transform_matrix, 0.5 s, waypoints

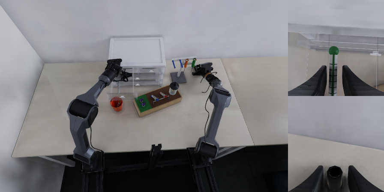R 640 -429 18, 91 26 -32, 27 -96 -1, 31. L 442 145 172, 43 1 -90, 4 -100 1, 20. Camera -159 30 990, 50 -3 -87, -5 -100 1
right matrix: 0.313 0.268 0.911 0.640 0.080 -0.963 0.256 -0.429 0.946 -0.007 -0.323 0.018; gripper: 0.031
left matrix: 0.904 0.038 0.426 0.442 0.037 -0.999 0.011 0.145 0.427 0.006 -0.904 0.172; gripper: 0.020

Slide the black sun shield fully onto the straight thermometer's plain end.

right matrix: 0.310 0.270 0.911 0.640 0.082 -0.963 0.258 -0.428 0.947 -0.005 -0.321 0.018; gripper: 0.008
left matrix: 0.898 0.028 0.438 0.441 0.027 -1.000 0.010 0.143 0.438 0.003 -0.899 0.177; gripper: 0.001
